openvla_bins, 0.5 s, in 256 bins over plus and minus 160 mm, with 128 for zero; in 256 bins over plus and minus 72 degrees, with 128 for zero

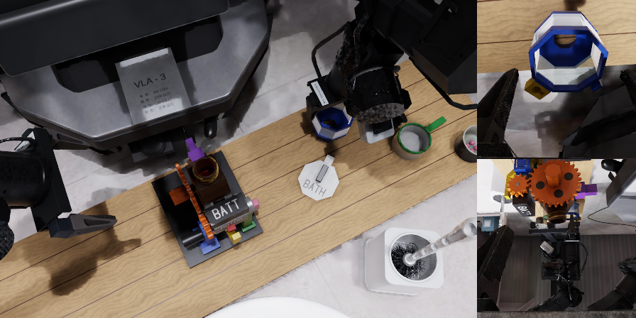R -181 27 560, 57 6 82, -40 -85 34, 100. L 161 -87 751, 0 35 94, -93 35 -13, 86. Camera 912, 0 -35 -94

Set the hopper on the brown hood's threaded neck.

128 128 128 128 128 128 254 129 130 133 128 128 128 216
